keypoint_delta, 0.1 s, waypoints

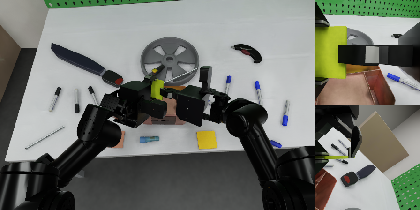R -3 666 397, -88 21 42, 46 59 67, 4. L -43 673 415, 45 58 67, -10 79 -61, 74. Camera 857, -4 89 46, 100 4 0

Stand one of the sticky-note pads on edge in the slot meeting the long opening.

R499498499502503503498497497 L499500500498526480505472521
